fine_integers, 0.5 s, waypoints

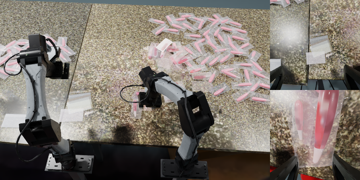R 267 -80 90, 7 18 -98, 13 -98 -17, 55. L 278 312 305, 46 1 -89, 2 -100 0, 98. Camera -357 -56 1102, 58 3 -81, 5 -100 0
26734,-7995,8987,-29561,-1865,-1253,5489,27798,31236,30469,-30449,-360,-7338,9820

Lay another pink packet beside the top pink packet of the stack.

31328,-11689,11015,-28669,-8361,-420,4883,27797,31233,30472,-30446,-353,-7363,9820
